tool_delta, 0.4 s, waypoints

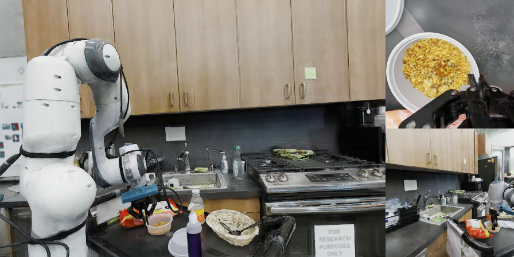R -232 418 840, 14 99 3, -96 14 -23, 8. Camera 459, 0 3 100, 100 7 0

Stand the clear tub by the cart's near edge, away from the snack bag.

R513531448500505542492
